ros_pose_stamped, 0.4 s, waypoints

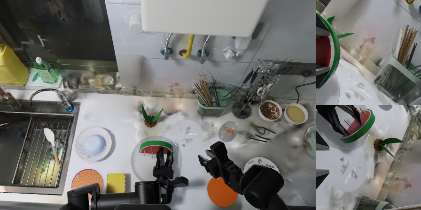R 369 -231 178, 58 40 -71, 57 -82 0, 32. L 411 -73 64, 99 -8 -7, -10 -65 -75, 51. Camera 52 -26 1252, 45 0 -89, 5 -100 2
right_pose: {position: {x: 0.3690, y: -0.2313, z: 0.1780}, orientation: {x: -0.881, y: -0.279, z: -0.365, w: 0.113}}
right_gripper: {position: 0.0318}
left_pose: {position: {x: 0.4109, y: -0.0730, z: 0.0642}, orientation: {x: -0.652, y: 0.328, z: -0.634, w: 0.255}}
left_gripper: {position: 0.0515}

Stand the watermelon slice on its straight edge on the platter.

right_pose: {position: {x: 0.3689, y: -0.2313, z: 0.1779}, orientation: {x: -0.881, y: -0.280, z: -0.365, w: 0.113}}
right_gripper: {position: 0.0323}
left_pose: {position: {x: 0.4095, y: -0.0743, z: 0.0607}, orientation: {x: -0.651, y: 0.328, z: -0.636, w: 0.253}}
left_gripper: {position: 0.0641}
